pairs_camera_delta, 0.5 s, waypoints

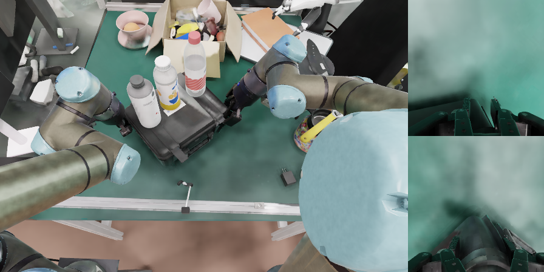R 59 -64 807, -48 46 75, -11 82 -57, 60. L -256 -44 800, 1 19 98, -53 -83 17, 30. Camera 771, 0 -47 -88

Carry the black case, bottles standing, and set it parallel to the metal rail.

R: position x=+2 y=+11 z=-10 rotation rx=+0.4 ry=+2.2 rz=+5.2 grip=-1 | L: position x=+11 y=-18 z=+7 rotation rx=+0.2 ry=+3.5 rz=+5.5 grip=-1
